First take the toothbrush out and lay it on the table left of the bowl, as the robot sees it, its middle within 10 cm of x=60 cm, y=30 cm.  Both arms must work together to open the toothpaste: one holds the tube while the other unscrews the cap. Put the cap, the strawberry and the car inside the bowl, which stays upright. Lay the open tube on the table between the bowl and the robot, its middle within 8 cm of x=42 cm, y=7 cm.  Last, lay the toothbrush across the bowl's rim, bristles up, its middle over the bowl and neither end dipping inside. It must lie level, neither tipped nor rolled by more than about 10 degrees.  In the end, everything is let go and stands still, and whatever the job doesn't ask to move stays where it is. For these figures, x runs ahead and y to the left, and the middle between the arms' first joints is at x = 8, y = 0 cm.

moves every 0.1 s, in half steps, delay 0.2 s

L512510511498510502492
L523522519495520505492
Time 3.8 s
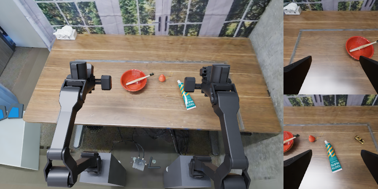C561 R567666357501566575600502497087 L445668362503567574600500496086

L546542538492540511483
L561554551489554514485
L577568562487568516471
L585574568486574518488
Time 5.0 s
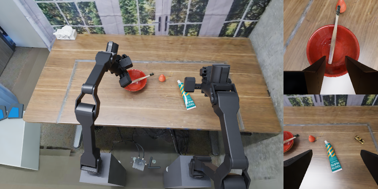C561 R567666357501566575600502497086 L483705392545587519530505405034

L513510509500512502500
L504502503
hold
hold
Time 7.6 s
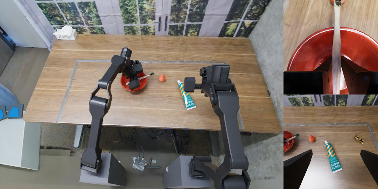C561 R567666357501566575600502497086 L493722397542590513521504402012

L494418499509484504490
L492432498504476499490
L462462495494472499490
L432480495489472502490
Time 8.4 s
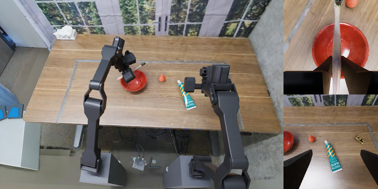C561 R567666357501566575600502497086 L474705396530594519552501415012

L363522491481448504490
L361522491485448503490
L383536493489452504490
L401548495491458504490
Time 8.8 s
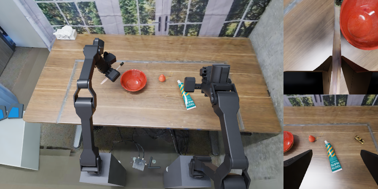C561 R567666357501566575600502497086 L450709394521597515576494436012

L445568497491462502490
L476586499490464500490
L496582501494474501490
L500568502496484501490
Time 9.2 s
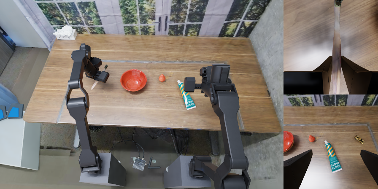C561 R567666357501566575600502497086 L433722394513598513593492465012

L500544502498494502490
L500528502
L500514500500500500520
L500508500500500500520
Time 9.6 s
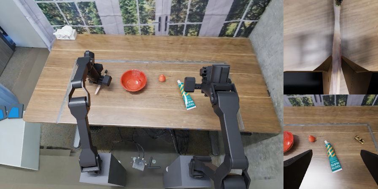C561 R567666357501566575600502497086 L433731394511599512595493471012

L500504500500500500519
hold
hold
hold
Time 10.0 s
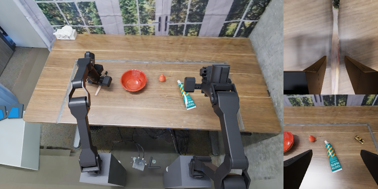C561 R567666357501566575600502497086 L433733394511599512595493471032

R498516508494496499496 L500482498
R497532518488494498500 L500462498
R495562534476488495487 L501440494
R493582544469484494493 L502428488
R492604553461478492485 L505422483
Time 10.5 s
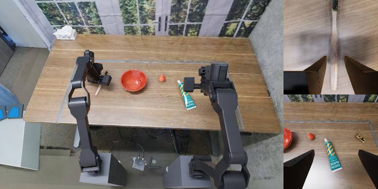C561 R567671360500570571600501500078 L433728393511599512595493471032

R490614559457476491500 L506420479
R490616561457478491493 L505440483
R488610559459478492507 L502458488
R490590549466482495500 L503482495
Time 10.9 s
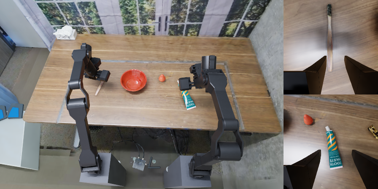C561 R566692370495587548599498515060 L434713391511599512595493471032

R494576540471484494500 L500492498
R497550528480488496500
R498536520486492497500
R498516510494496499500
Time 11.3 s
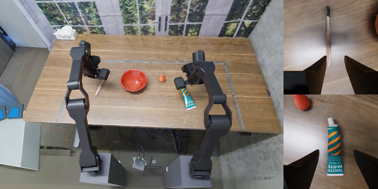C561 R564710379494596526596499527061 L434709390511599512595493471032

R499504504
hold
hold
hold
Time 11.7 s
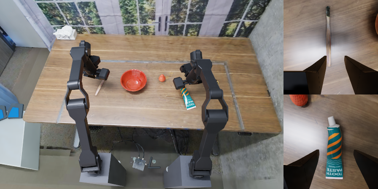C561 R563713380494598521595500530061 L434709390511599512595493471032

hold
R500516502
R500532502
R499556504
R499572506
R498568508
R498558508
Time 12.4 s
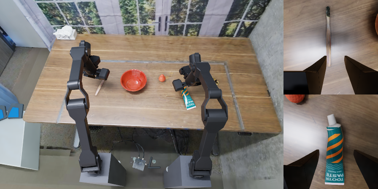C561 R563723381494598521595500530061 L434709390511599512595493471032

R496538507
R497526505
R499514504500498500460
R500506502500498500460
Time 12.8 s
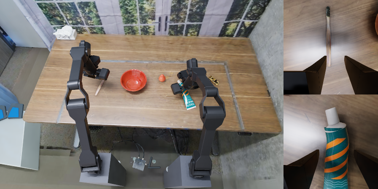C561 R563731382494598521595500530061 L434709390511599512595493471032

R500502500500500500460
R500500500500500500464
R500500500500500500465
R500500500500500500465
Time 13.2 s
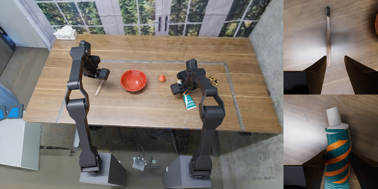C561 R563732383494598521595499531036 L434709390511599512595493471032

hold
R498482500502498500490 L512494492500504498500
R494464501504498503490 L523484484504510499500
R488428500518490510490 L547466467509522496500
R484402501532480514490 L564454456511530496500
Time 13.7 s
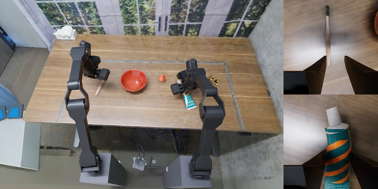C561 R563729383493597522595500531036 L436708388512598512595492468032

R463400489537474518490 L579442442513538494500
R447410479537474518490 L588438436514542493500
R412440458541472520490 L591434432516544493500
R390464446544470523490 L591434432516544493500
